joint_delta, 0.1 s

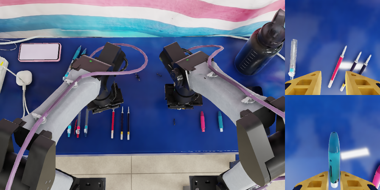R joints 27 98 62 -57 -1 28, 248 -103 42, -5 -1 -100, -3 -100 1, 10. L joints -24 91 60 -59 0 -38, 243 121 63, 0 0 -100, 25 -97 0, 24. Camera 1 25 847, 33 -2 -94, -2 -100 1

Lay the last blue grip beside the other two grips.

R450410415525504442490 L466576578497501387501
